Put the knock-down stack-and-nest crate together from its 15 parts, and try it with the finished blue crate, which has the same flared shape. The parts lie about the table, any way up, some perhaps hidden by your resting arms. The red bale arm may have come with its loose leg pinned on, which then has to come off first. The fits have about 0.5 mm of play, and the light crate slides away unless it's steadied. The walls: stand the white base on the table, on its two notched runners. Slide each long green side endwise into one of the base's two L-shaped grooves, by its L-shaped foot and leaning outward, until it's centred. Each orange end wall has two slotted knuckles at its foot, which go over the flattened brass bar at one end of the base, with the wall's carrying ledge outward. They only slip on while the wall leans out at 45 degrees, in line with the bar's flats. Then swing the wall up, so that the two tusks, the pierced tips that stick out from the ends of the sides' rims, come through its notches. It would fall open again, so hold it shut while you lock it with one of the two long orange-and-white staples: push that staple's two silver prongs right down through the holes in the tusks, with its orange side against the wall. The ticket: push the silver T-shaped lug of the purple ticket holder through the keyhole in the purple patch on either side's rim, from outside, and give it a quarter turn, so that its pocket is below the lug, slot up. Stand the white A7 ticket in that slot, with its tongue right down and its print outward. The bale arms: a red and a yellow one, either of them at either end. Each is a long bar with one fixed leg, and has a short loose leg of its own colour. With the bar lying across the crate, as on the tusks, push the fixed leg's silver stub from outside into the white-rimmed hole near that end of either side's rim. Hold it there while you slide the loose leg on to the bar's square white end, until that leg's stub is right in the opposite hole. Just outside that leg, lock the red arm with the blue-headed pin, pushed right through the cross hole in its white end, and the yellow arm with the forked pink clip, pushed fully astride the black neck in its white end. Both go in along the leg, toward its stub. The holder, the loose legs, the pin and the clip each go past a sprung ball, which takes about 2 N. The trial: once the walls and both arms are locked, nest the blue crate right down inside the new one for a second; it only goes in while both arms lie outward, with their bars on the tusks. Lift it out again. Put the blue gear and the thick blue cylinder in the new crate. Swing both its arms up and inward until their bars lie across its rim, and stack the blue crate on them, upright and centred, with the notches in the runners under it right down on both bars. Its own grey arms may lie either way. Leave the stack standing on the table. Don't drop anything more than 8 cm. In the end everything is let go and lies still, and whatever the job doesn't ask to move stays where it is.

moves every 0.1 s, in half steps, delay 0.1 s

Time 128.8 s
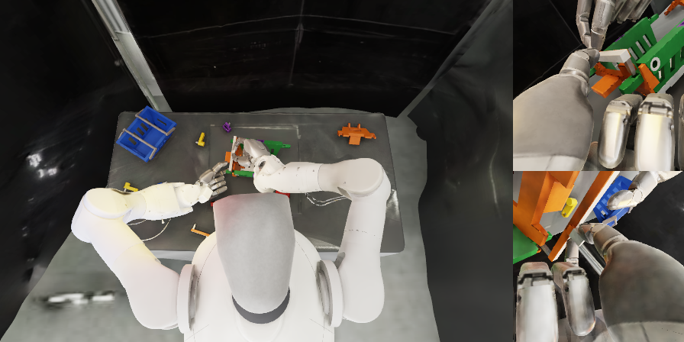C571 R479768366432571517471495405010e575697313 L473776353582479554526596498047e399695291

R500504500
R500508500
R500510500
R500508500
R500508500
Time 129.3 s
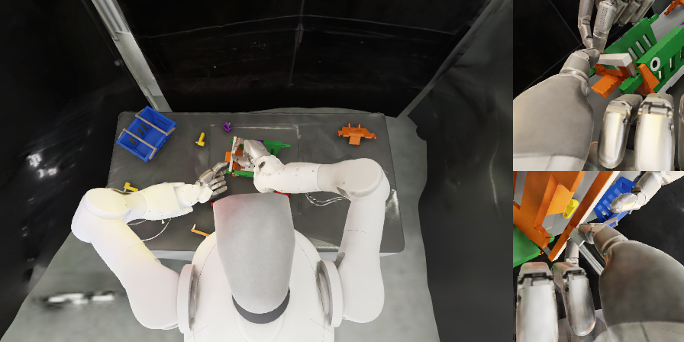C571 R479770366432571517471495405010e575698313 L473776353582479554526596498047e399695291

R500508500
R500506500
R500506500
R500508500
R500508500
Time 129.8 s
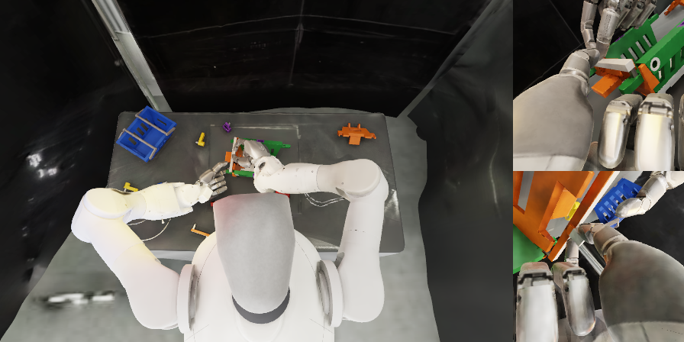C571 R479772366432571517471495405010e574699313 L473776353581479554526596498047e399695291

R500508500
R500508498
R500510498e494496502
R500510498e492498502
R500508500
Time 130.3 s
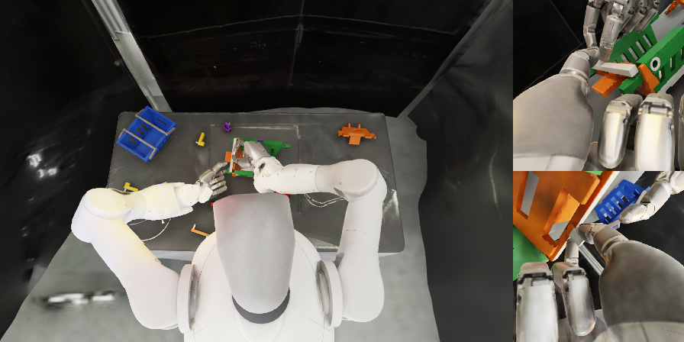C571 R479774366432571517471495404010e574699313 L473776353581479554526596498047e399695291

hold
hold
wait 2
R500500498500498500514
R500500500500498500509
hold
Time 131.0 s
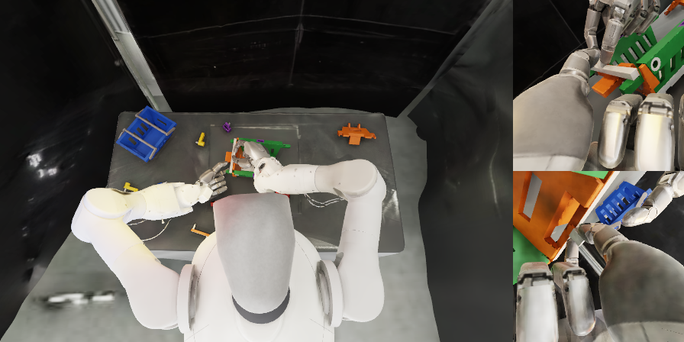C571 R479774366432571517471495404015e573700313 L473776353581479554526596498047e399695291

hold
hold
hold
R500502500500500500523
R500500500500500500523
R500500500500500500511
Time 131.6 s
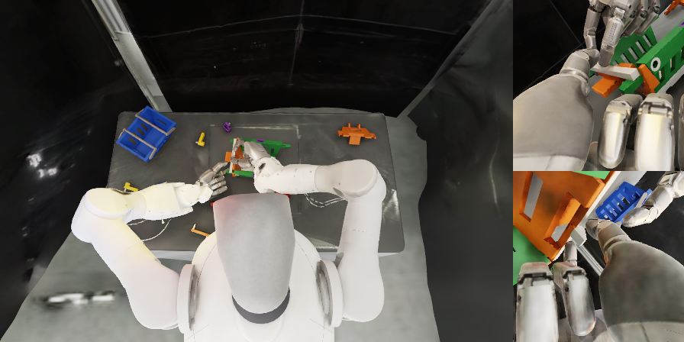C571 R479774366432571517471495404034e574699313 L473776353581479554526596498047e399695291

hold
hold
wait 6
R510486497 L486498499
R518472495 L474496500
R530464498498502500500 L464496502
